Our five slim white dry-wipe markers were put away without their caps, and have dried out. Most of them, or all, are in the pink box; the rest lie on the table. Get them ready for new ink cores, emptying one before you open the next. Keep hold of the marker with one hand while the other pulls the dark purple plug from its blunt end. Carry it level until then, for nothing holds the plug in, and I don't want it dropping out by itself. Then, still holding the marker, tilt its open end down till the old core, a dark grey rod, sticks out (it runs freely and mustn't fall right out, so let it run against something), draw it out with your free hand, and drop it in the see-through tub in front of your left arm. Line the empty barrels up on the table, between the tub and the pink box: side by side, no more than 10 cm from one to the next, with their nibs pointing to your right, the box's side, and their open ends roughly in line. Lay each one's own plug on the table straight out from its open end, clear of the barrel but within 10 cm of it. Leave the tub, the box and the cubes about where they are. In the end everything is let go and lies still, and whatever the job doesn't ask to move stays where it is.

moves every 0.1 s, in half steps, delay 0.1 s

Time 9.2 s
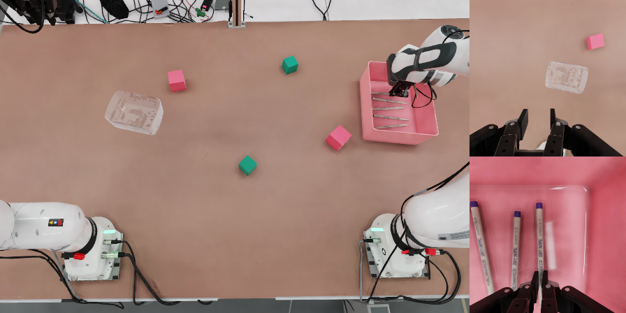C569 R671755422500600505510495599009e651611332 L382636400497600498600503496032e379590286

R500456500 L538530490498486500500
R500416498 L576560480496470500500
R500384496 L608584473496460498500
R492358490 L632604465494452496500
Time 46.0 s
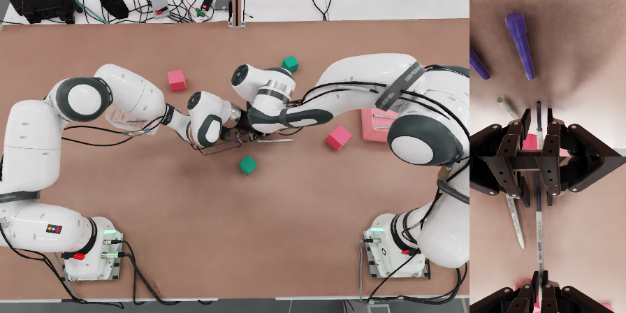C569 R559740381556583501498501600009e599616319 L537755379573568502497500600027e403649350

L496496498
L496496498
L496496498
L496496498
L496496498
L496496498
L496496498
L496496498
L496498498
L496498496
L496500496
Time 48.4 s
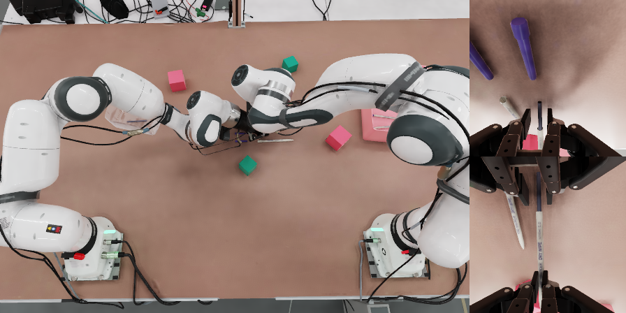C569 R559740381556583501498501600009e599616319 L536755378573569501498500600027e403649350

L502498500500500500474
L502498500500500500475
L502498500500500500492
R502494500 L498498500
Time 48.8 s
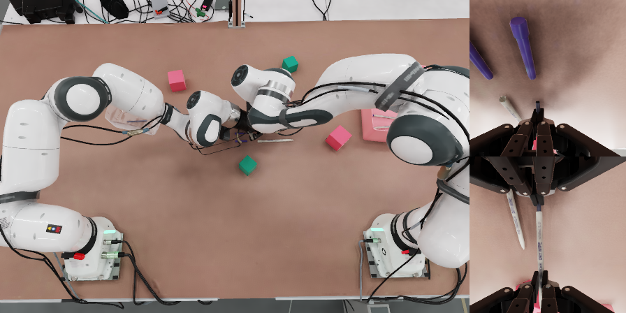C569 R559740380556583500498501600009e599616319 L536755379573569501498500600004e403648350

R502488502 L494496500
R506472502 L482490500
R508458502 L472484500
R514440500 L460476498
R520428498 L454470496
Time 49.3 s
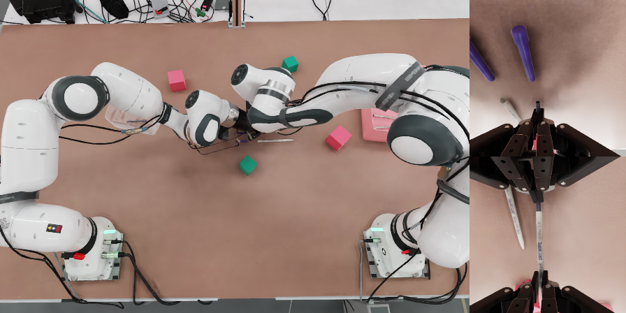C569 R558738381556583501498500600009e599615319 L533754379572569502497500600004e401646350

R522434496500498502491 L440454494
R522444496500498506491 L430440492
R512482494498498520491 L408422494502502502496
R508516490498498532491 L390410493502504506496
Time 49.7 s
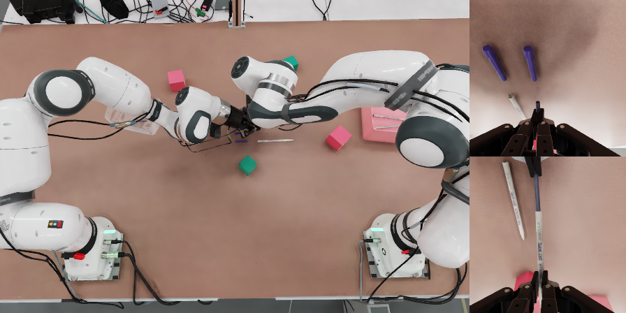C569 R557731382553585501498499600009e602612317 L525747379573569502496501600004e392639349

R498552490498498546491 L360414501502504520496
R490570488498498554491 L336426505500504532496
R484574486498498560491 L318438513500504544496
R480572484498498562491 L308444519502502552496
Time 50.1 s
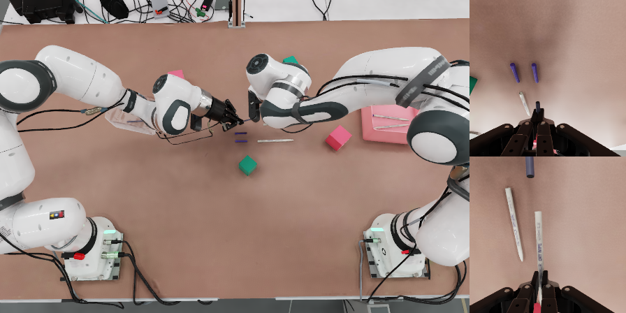C569 R552743382530595500499500600009e607610318 L503737381565576500498502600004e379624341

R482560482500498554491 L306444523502500556496e489350352
R486550482500496546491 L310444527502500556496e511366346
R492534482500496528491 L316440527504500554496
R492526486500496516491 L322436529506502552496
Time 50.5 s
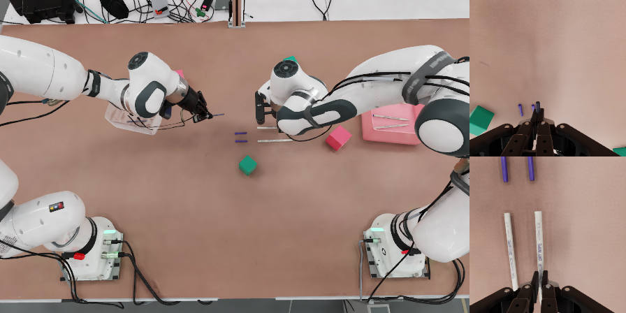C569 R549753382505600499499501600009e611610321 L473732385541591499496503600004e375606324

R494518488500498508491 L326442531506504542496
R492514492500496506491 L328452533504504532496
R496508492 L330466537504506516496
R498502496 L334478539502506506496
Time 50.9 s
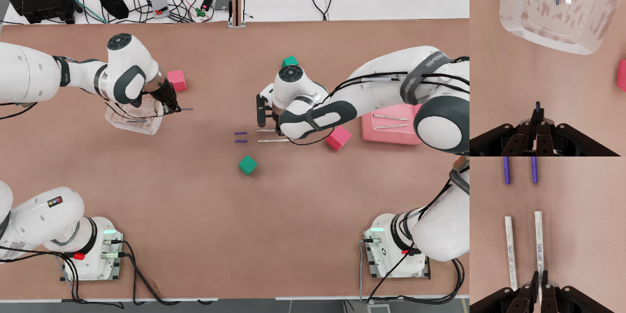C569 R548756381503600499499501600009e611610322 L443728389521598500494502600004e377596308

R500498496502498504520 L336486541504508498496
R500494496502498504520 L342490543504508496496
R500494496502498504520 L364494539504508494496
R502496496500498502509 L386500537504508494496
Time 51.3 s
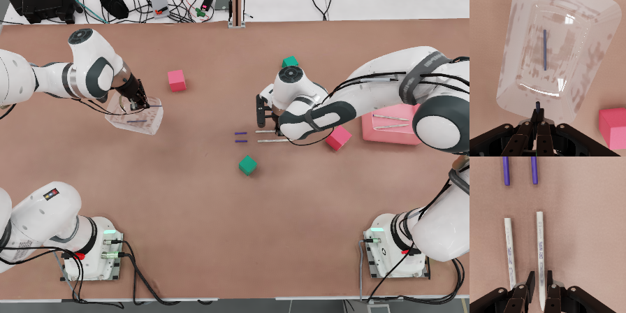C569 R547756381502600500499500600029e611611322 L413730393519598499494502600004e374594302

R504476494 L424506532504510494496
R504456494 L456514526504510494496e480510520
R522416500 L488510524504510494496e484510522
R542380504500502500500 L510506526504510492496
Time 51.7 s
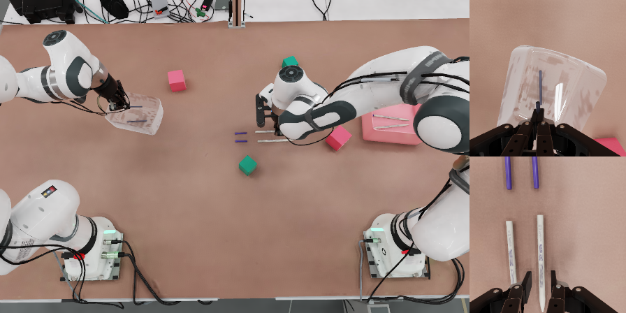C569 R546754381500600499498501600029e613609321 L398733393518598498493503600004e372594302

R596370515500504498505 L526498530506510492522
R642376523502506498505 L530494532506512492522
R682398529502508496500 L530492534508512492522
R702416531500508496500 L530492534508510492510
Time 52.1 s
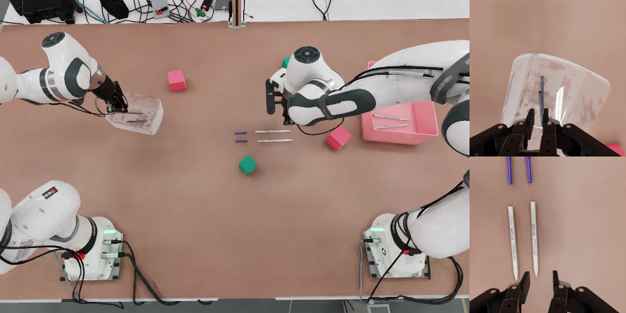C569 R560737387500600500501500600035e621601313 L398734393518598498493503600027e371595303

R706428531500508496500 L528492534508510492500
R702430531500508498500 L528494532506510492500
R698436531500508498500 L526494528504508492500
R694440531500510500500 L522494524502506492500
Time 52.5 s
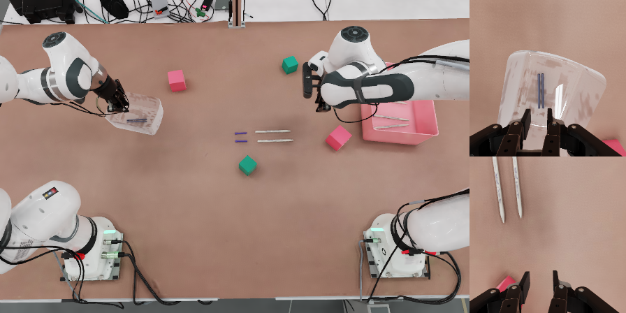C569 R590729395500600500505500600035e631595305 L400733395519598500497501600026e371595304

R694454531498510500500 L514494520502502494500
R692466533498510500500 L506496512
R692478535498508500500 L502498504
R690486537498508500500
